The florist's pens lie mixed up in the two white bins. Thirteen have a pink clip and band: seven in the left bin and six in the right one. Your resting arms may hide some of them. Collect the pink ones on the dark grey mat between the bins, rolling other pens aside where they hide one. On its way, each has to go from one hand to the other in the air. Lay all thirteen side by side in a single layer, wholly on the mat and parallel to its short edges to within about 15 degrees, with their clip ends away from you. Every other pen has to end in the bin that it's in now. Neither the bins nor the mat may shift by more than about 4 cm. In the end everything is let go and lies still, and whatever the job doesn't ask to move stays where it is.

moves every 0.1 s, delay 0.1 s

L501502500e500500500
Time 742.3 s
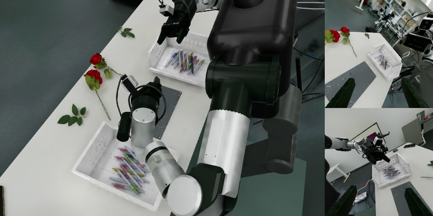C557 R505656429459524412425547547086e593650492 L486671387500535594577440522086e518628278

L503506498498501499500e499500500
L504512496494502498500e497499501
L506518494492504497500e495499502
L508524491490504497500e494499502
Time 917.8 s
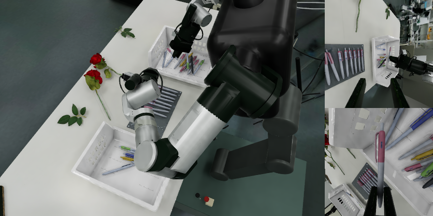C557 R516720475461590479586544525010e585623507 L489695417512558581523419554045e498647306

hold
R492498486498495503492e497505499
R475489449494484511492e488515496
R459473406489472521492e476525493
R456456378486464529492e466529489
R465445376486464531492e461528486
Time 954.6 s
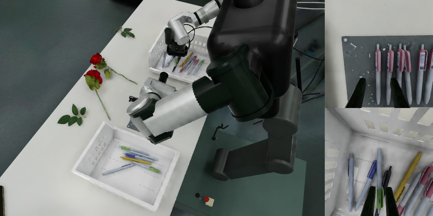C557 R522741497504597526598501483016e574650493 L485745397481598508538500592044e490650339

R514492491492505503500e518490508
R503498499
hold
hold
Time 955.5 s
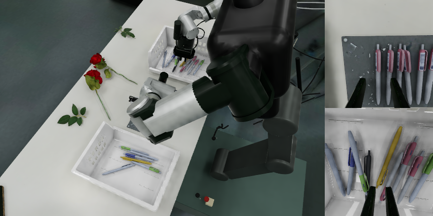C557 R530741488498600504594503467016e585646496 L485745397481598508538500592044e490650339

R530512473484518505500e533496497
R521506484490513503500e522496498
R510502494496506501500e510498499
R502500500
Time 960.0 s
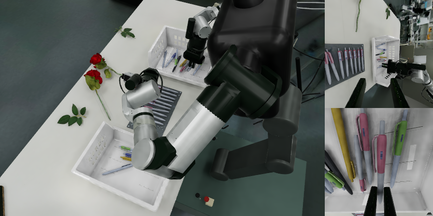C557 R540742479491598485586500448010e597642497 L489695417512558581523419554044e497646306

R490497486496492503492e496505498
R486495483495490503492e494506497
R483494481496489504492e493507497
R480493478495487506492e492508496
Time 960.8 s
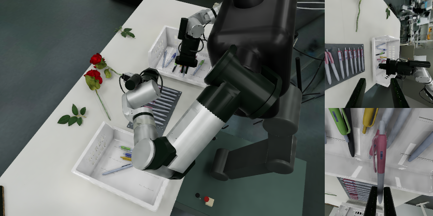C557 R527736461485593466598510485010e591648494 L489695417512558581523419554044e497646306

R475482467493480512492e488510494
R474479465493480513492e486510493
R475478465493479514492e486510493
R475475464492479516492e485509493
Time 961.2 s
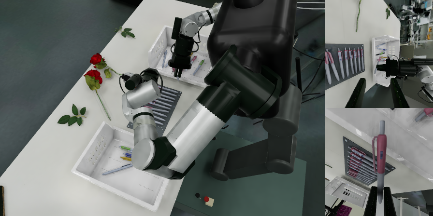C557 R517728447482586452595528514010e587651492 L489695417512558581523419554044e497646306

R477474465492480516492e486509493
R479473466493480517492e485508492
R480472466493480517492e485508492
R483472468493481517492e485507492
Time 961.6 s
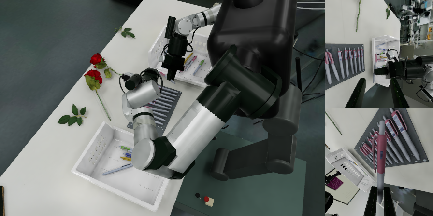C557 R508717433480575437577552537010e581655489 L489695417512558581523419554044e497646306

R484472471493483517492e487506493
R486473474494484517492e487505493
R488474475495486516492e488505493
R490476478495487514492e489504494
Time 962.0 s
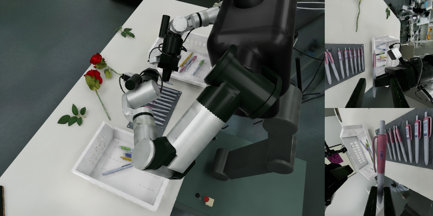C557 R503706422480564426552571548010e576657486 L489695417512558581523419554044e497646306

R492478480495489513492e490503494
R493482485496491511492e492503495
R496485487497493509492e494502496
R496489491498495507492e496501497
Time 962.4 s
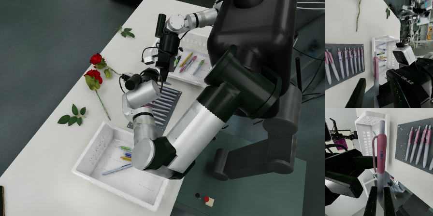C557 R500697414482555419528582550010e572658484 L489695417512558581523419554044e497646306

R498494495498497504492e497501498
R499498498e499500499
hold
hold
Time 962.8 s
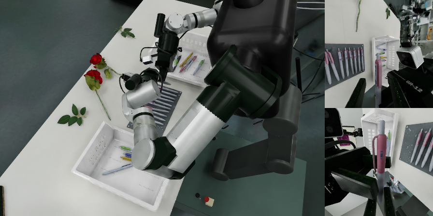C557 R499694412482552417520585549010e570659483 L489695417512558581523419554044e497646306

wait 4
L500499500500500500468
L500499501500500500468
L500499501500500500468
L500499501501500500484
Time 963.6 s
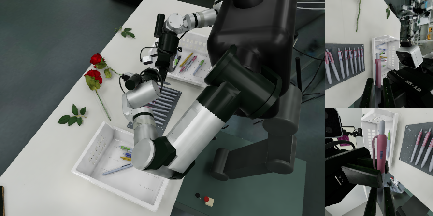C557 R499694412482552417521585549010e570659483 L489695417512558581523419555013e497646306

L500499501501500500490
L500499501501500500490
L500499501500500500490
R500500500500500500515
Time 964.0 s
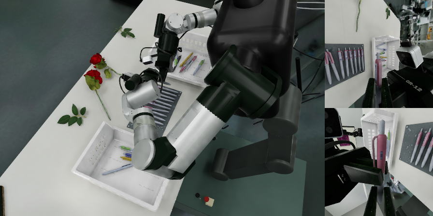C557 R499694412482552417521585549010e570659483 L489695417512558581523419554010e497646306

R500500500500500500515
R501498502500500500510
R501497503
R501497503
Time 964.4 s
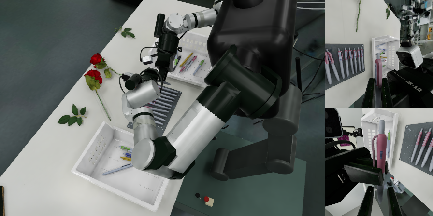C557 R499694412482552416521585549023e570659483 L489695417512558581523419555010e497646306

R502498503
R502497503
R502497503
R502498503
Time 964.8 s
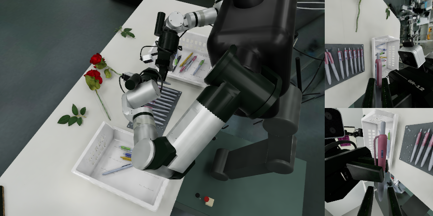C557 R499693413482552417521585549023e571658484 L489695417512558581523419554010e497646306

R502498503
R502497503
R502497503
R502498503
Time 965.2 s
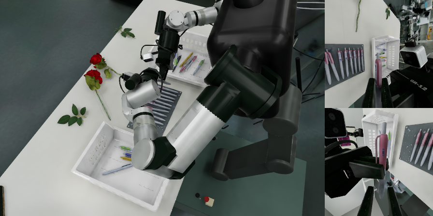C557 R500692414482552416521585549023e571658485 L489695417512558581523419554010e497646306

R502498503
R502498503
R502498503
R501499502
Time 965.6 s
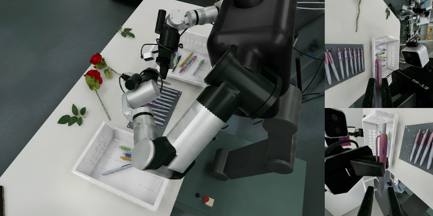C557 R500692415482552416521585549023e572657485 L489695417512558581523419554010e497646306

hold
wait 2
R501501503501500501500e502499502
R503507510504499503500e504496505
R505515519508497506500e507493509
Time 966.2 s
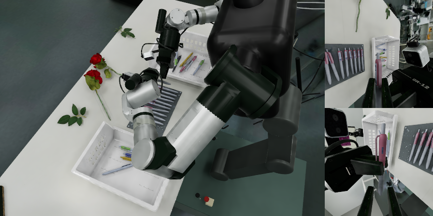C557 R500692416482553417519585550023e573657486 L489695417512558581523419554010e497646306

R508522528512495509500e510490512
R511528537516494510500e513487515
R515531545519492511500e515483517
R519531551520489512500e517480519
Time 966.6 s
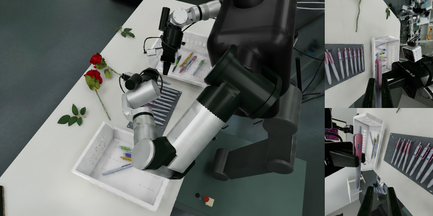C557 R504701429480565427502575566023e577652491 L489695417512558581523419554010e497646306

R523531556522486511500e517477519
R526530561524484510500e517474519
R528526564524482509500e517472518
R531521565523480508500e516470516
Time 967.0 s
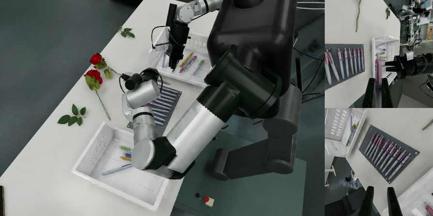C557 R513713452481583447473548584023e583642499 L489695417512558581523419554010e497646306

R532516564522478506500e515469515
R532512562522478504500e512470513
R530508558520479503500e511471510
R529504551517480501500e509473508
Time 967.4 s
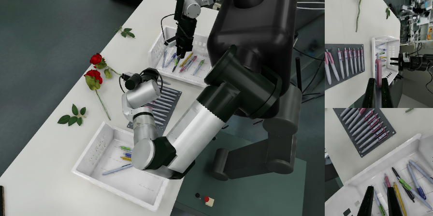C557 R525719478486594470442516580023e589630505 L489695417512558581523419554010e497646306

R525501544515482500500e507476506
R520499536512485499500e505480505
R515498526508489499500e503485503
R509499515505493500500e502491502
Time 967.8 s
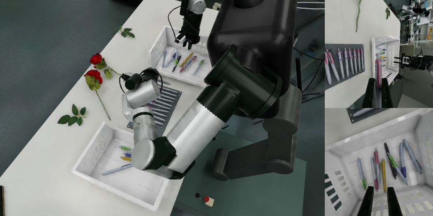C557 R534720495491599486423502564023e591621507 L489695417512558581523419554010e497646306

R505500507502498500500e501497501
R502500501
hold
hold
